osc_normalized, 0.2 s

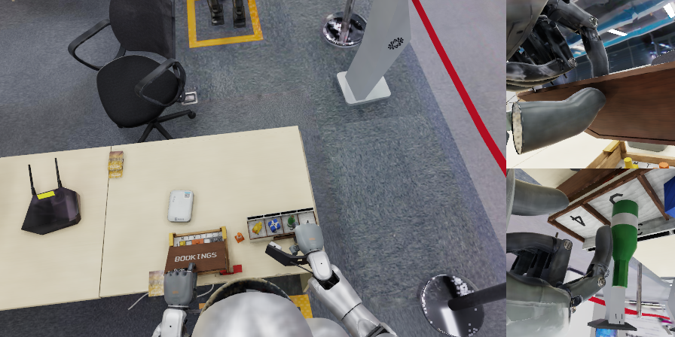R 400 -159 82, 21 8 -97, 91 34 23, 30, tips -51 146 34, -14 180 84, -19 120 31, -40 123 35, -59 115 34. L 291 178 161, 70 -2 -72, -72 3 -70, 4, tips 45 -121 78, 39 -137 114, 16 -111 61, -1 -116 67, -23 -112 66. Camera 35 -6 1305, 46 -1 -89, -6 -100 -2

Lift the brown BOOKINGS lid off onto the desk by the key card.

[0.000, 0.000, 0.000, 0.000, 0.000, 0.000, -0.10, 0.000, 0.000, 0.000, 0.000, 0.000, 0.000, 0.000, 0.000, 0.000, 0.000, 0.000, 0.000, 0.000, 0.000, 0.000, 0.001, 0.004, -0.013, 0.004, 0.003, -0.001, 1.00, 0.000, 0.000, 0.000, 0.000, 0.000, 0.000, 0.000, 0.000, 0.000, 0.000, 0.000, 0.000, 0.000, 0.000, 0.000]
